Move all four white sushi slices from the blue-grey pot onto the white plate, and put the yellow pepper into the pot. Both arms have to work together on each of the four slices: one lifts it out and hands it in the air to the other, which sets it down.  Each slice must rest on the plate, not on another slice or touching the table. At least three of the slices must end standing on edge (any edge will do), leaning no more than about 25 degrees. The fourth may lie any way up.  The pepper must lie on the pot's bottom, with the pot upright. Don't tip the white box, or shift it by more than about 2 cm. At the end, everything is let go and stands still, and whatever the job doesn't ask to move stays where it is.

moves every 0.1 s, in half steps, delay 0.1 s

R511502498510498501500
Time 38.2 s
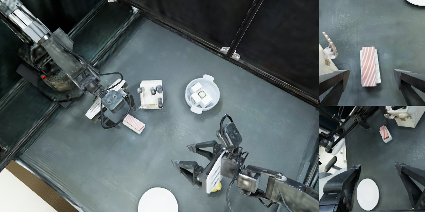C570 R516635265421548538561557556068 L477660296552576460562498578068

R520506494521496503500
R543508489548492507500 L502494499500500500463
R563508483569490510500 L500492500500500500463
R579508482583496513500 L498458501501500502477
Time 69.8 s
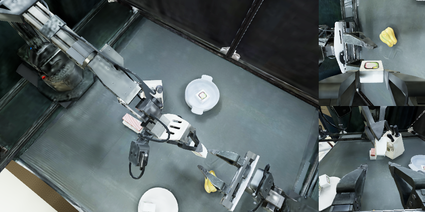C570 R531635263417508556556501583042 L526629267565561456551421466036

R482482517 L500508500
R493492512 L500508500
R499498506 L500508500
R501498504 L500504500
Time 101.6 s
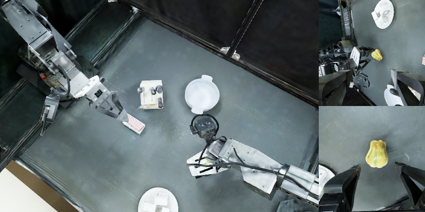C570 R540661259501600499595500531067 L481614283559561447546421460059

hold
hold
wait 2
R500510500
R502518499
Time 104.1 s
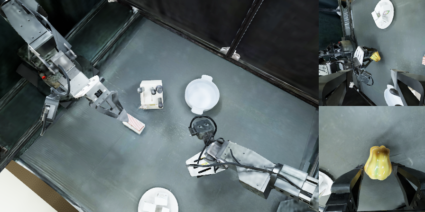C570 R540663259500600499595500531052 L481614283559561447546421460059

R496406567502516503490
R499436611502526503490
R501458640501532502490
R504480658500534500490
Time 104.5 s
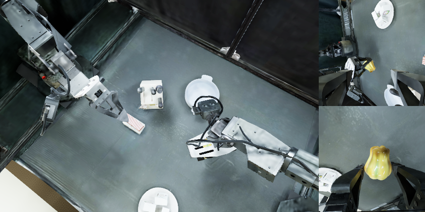C570 R539651272499600500598501521052 L481614283559561447546421460059

R504484663500532500490
R504486663500528500490
R503486661500526500490
R501494636501520502490
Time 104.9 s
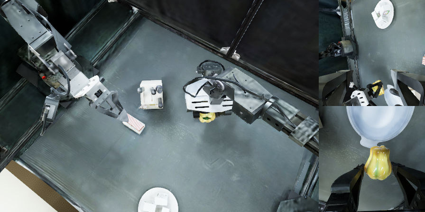C570 R540650299501600498600499503052 L481614283559561447546421460059

R503504613501518502490
R501506571502510503490
R499504539504506502490
R497496521
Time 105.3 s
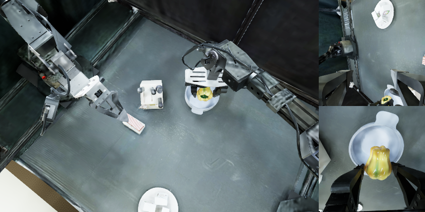C570 R541654315501600496600498495052 L481614283559561447546421460059

R494486513505502504490
R495480511505502504490
R499480510505502504490
R498480508
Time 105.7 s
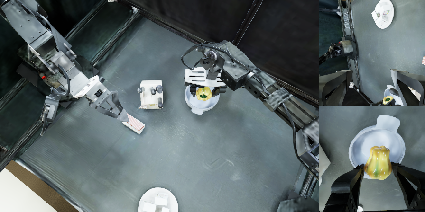C570 R540656316501600496600498495052 L481614283559561447546421460059

R498478508
R498480508
R500482507
R501484504
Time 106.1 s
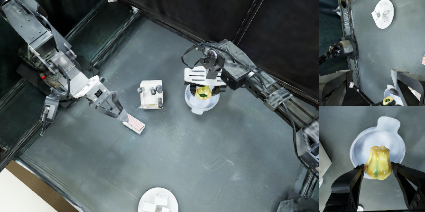C570 R540655317501600497600499494052 L481614283559561447546421460059

R501484504
R499488503
R499496498
hold
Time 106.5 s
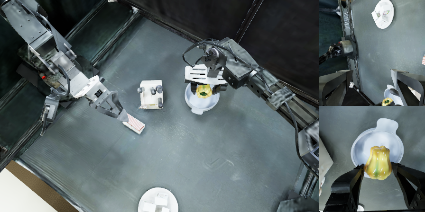C570 R540654318500600498600500494052 L481614283559561447546421460059

hold
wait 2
R499514498
R500528500
R502546499
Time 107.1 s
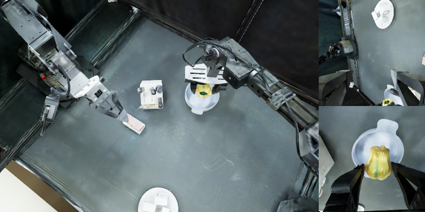C570 R540654318499600499600501494052 L481614283559561447546421460059

R502562496
R504566495
R504570492495500496490
R504552492495498496490
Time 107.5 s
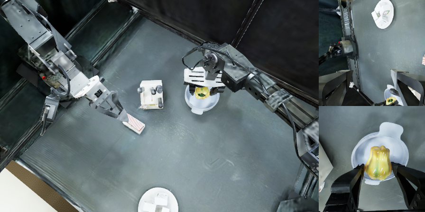C570 R539659319498600501600502493052 L481614283559561447546421460059

R506538491494500494490
R505532489492498496490
R503528491495498496490
R503528491495498496490
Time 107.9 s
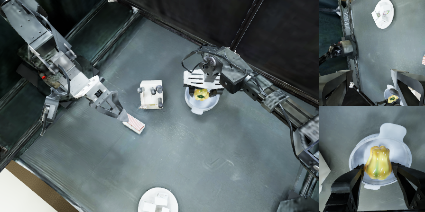C570 R539662319498600501600502493052 L481614283559561447546421460059

R503526491495498496490
R504530492495500496490
R503532493
R502528496
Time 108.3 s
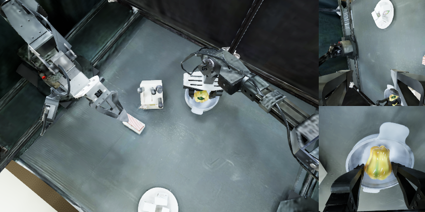C570 R540665318500600499600500493052 L481614283559561447546421460059

R499524496
R498514497
R499508498
R501506497500498500514
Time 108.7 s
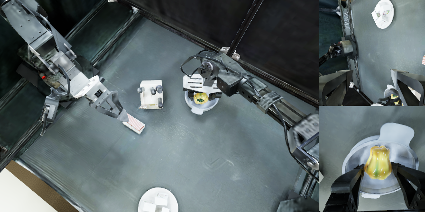C570 R540668318500600499600500493052 L481614283559561447546421460059

R499504498500498500507
hold
hold
hold
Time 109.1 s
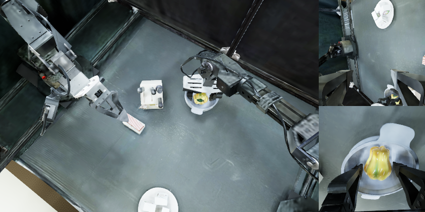C570 R540669318500600499600500493059 L481614283559561447546421460059

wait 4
R496478505501500502500
R493452512505500504500
R493422514505500504500
R493394514508502504500
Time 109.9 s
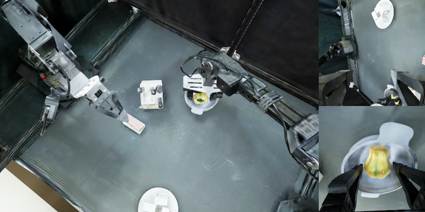C570 R540667318500600498600499494059 L481614283559561447546421460059

R501380497515500509500
R509378485523500513500
R524392463533502521500
R532412447539502527500
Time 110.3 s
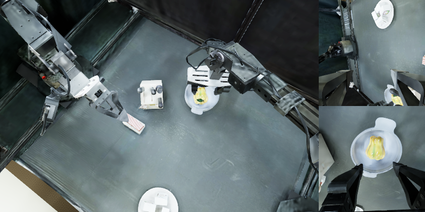C570 R541651316496600506600505494059 L481614283559561447546421460059

R526440459533500521500
R517462475520500513500
R507484488509500506500
R503488498
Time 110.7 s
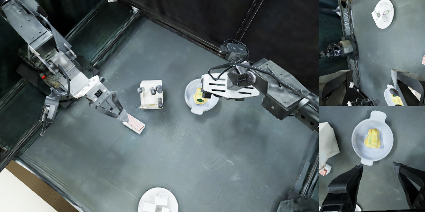C570 R545642309486597521599516495059 L481614283559561447546421460059

R500490500
R498490501
R498490501
R498490501
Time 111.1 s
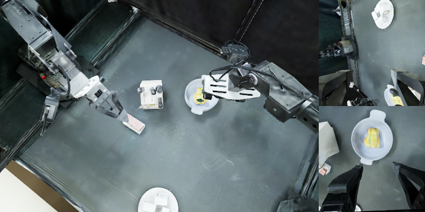C570 R546642309485596522599516495059 L481614283559561447546421460059

R498492501
R499494503
hold
R499496503
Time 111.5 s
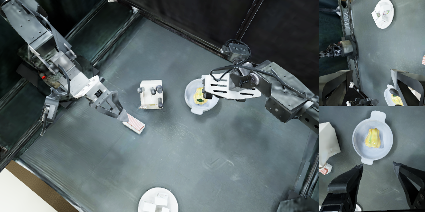C570 R545641309485596523599517496059 L481614283559561447546421460059

hold
hold
hold
hold
